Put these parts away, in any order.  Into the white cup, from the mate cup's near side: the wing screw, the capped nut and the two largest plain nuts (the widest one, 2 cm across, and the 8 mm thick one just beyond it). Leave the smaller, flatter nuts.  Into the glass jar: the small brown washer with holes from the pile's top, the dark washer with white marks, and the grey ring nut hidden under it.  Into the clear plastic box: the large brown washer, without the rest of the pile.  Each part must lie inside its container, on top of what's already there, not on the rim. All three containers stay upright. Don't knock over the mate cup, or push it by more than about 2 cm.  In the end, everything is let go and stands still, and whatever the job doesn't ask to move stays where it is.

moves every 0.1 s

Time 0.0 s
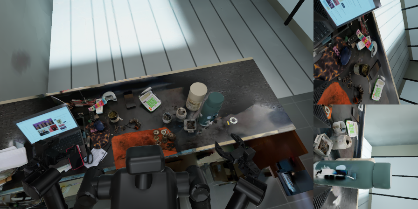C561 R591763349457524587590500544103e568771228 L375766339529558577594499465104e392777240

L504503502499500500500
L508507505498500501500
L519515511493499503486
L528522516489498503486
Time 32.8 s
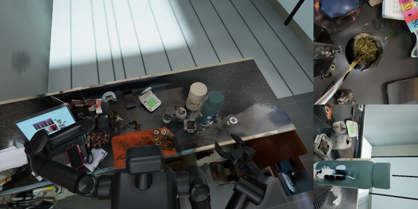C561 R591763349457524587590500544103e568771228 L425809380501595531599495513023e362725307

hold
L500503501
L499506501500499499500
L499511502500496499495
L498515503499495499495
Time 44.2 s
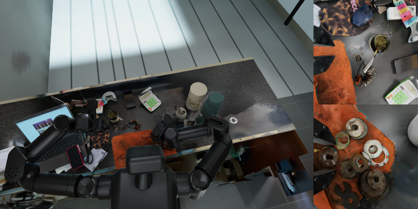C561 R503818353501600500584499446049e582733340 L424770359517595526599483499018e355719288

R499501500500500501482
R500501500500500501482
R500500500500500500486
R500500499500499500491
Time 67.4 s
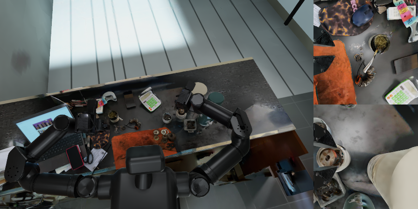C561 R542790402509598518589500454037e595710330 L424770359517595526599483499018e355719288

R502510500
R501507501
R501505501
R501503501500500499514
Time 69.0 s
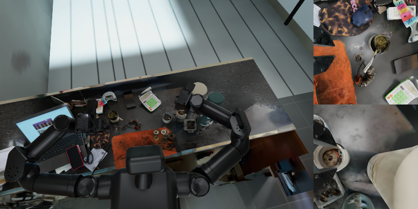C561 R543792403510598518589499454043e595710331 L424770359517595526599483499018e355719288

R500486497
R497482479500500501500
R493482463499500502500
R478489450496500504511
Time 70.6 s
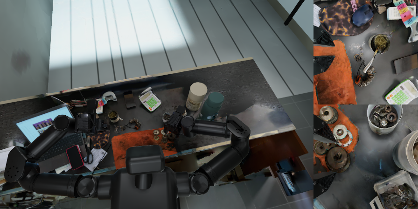C561 R524809364500600500588500453058e598719328 L424770359517595526599483499018e355719288

R499498501
R499498501
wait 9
R501505500
R501509499
R501515497
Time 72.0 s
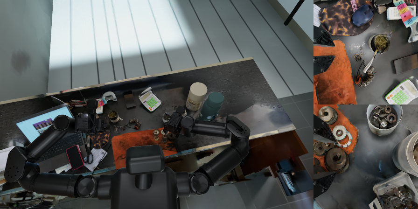C561 R523810365500600501589501454058e598720328 L424770359517595526599483499018e355719288

R501518498
R501515498
R501510498e500512499
R501507499e501512498
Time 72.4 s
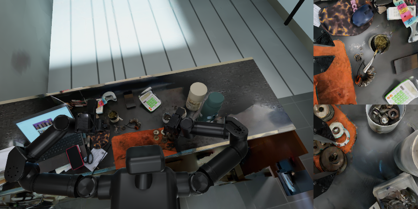C561 R523815365500600501589501454058e598723329 L424770359517595526599483499018e355719288

R501506498
R502504498
R501502499
R501502499499500500482
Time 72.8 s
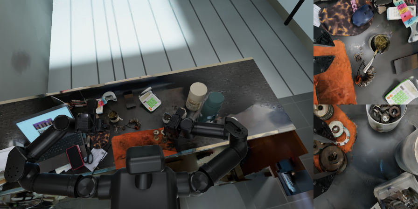C561 R523815364500600501588501453056e598724328 L424770359517595526599483499018e355719288

R501502499499500500482
R501502499499500500487
R501503499499500500494
R501503498
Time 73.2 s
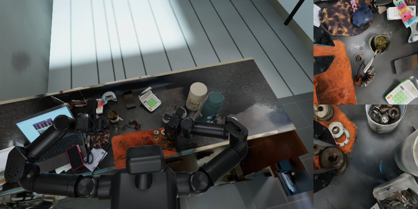C561 R523815365500600501589501454044e598724328 L424770359517595526599483499018e355719288

R501503498
R501503498
R501500498
R502497498
R502489498
R500481500
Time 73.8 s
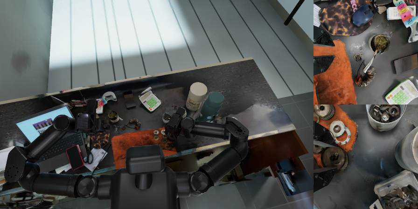C561 R524813364500600499588500453041e598723328 L424770359517595526599483499018e355719288

R499480501
R500482501e503499496
R500490500e502502497
R499497499
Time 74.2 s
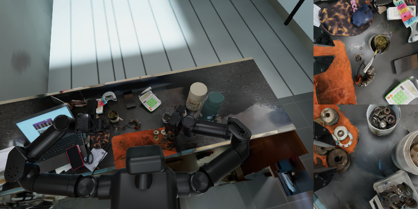C561 R524807365500600500588500453041e599722327 L424770359517595526599483499018e355719288

hold
hold
hold
R500503499500500500506
R501507499500500500506
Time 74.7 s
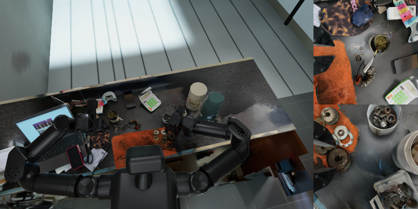C561 R524808364500600500588500453044e599723327 L424770359517595526599483499018e355719288

R501513498500500500516
R502518498500500500513
R502517498499500500509
R502515498
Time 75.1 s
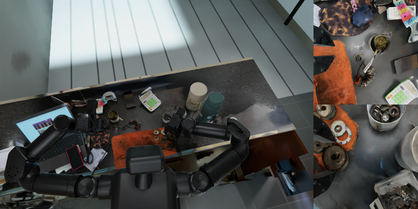C561 R524813364500600500589500454057e599725327 L424770359517595526599483499018e355719288

R500510500
R500507499
R500504501
R500504501
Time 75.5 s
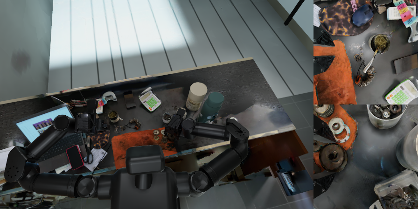C561 R525816363500600500589500454058e599726327 L424770359517595526599483499018e355719288

R500503501
R500503500
R500502500500500500483
R500501500500500500483
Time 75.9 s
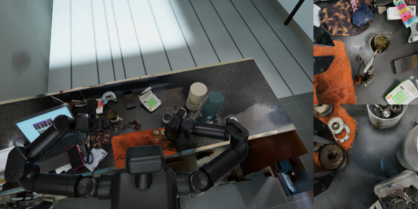C561 R525816363500600500589500454053e599726327 L424770359517595526599483499018e355719288

R499501501500500500487
R499501501500500500490
R500501501500500500490
R500501500500500500490
R500498500
R500495500
R500486500
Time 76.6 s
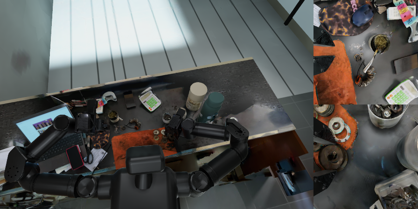C561 R525815363500600499589500454051e599725327 L424770359517595526599483499018e355719288

R499479502
R499479503
R499483502
R500490502
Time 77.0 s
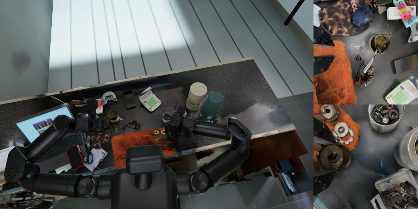C561 R525809363500600499589500454051e600723326 L424770359517595526599483499018e355719288

R500496502
hold
hold
R503494502
R506490504
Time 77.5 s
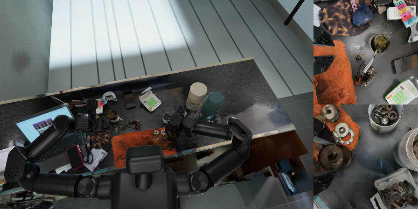C561 R525807363500600499589500454051e601722325 L424770359517595526599483499018e355719288

R518486513507499497490
R530484520512497495490
R539489523518494492490
R544496526524493489490
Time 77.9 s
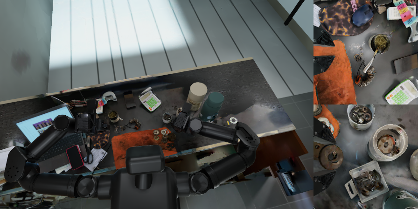C561 R536802372506598518591501459051e605720319 L424770359517595526599483499018e355719288

R541501521522493489490
R539502518519493490490
R535504515514495493490
R531507512508497496490
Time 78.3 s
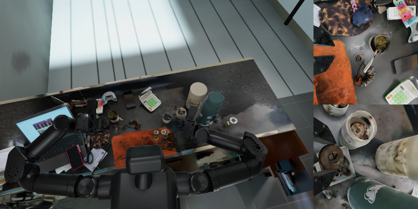C561 R553801384515586549595501469051e612722306 L424770359517595526599483499018e355719288

R521511509503499498490
R515514506
R507514502
R503512500
